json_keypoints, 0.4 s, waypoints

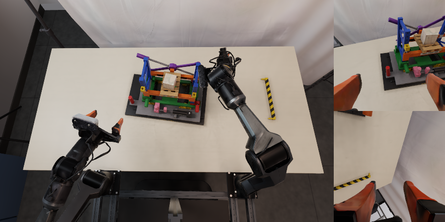R 429 -210 274, 59 -33 -74, 81 15 57, 43. L 214 234 296, 84 -25 -48, -29 -96 -1, 91. Camera 2 -3 980, 33 3 -94, 2 -100 -3
{"right": {"points": [358.8, -171.3, 362.7, 403.7, -215.1, 255.7, 454.7, -205.6, 291.8]}, "left": {"points": [113.9, 264.3, 354.5, 198.1, 180.8, 295.9, 230.8, 287.2, 296.9]}}

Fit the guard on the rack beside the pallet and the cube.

{"right": {"points": [384.7, -264.8, 318.7, 405.6, -289.4, 199.1, 455.7, -311.3, 228.4]}, "left": {"points": [114.2, 265.1, 354.2, 198.0, 180.8, 295.9, 230.7, 287.8, 295.7]}}
